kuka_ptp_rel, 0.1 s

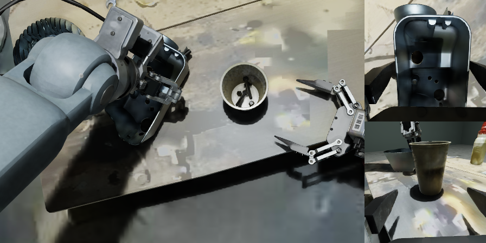R joints -32 61 -17 48 41 26 -56, 563 -53 265, 36 92 -12, 93 -36 0, 101. L joints -38 -69 118 -67 -126 34 2, 619 175 271, 20 -11 -97, -48 -88 0, 101. Camera 449 -1 1067, 11 15 -98, 2 -99 -15

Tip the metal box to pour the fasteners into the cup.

R: GRIP(101.3)
L: PTP_REL {A1 -2.44, A2 -0.49, A3 1.84, A4 -1.39, A5 -1.26, A6 -0.15, A7 0.64}
L: GRIP(101.4)
